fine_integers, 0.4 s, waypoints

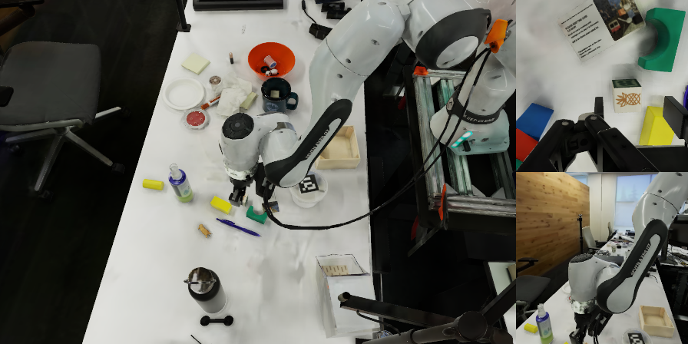R 607 241 64, -1 0 -100, 24 97 0, 60. Camera 520 697 1056, 5 -47 -88, -99 -11 1
60748,24123,6416,-3811,-31122,63,5970

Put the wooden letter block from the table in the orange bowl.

61084,24036,2073,-2936,-31228,36,6015
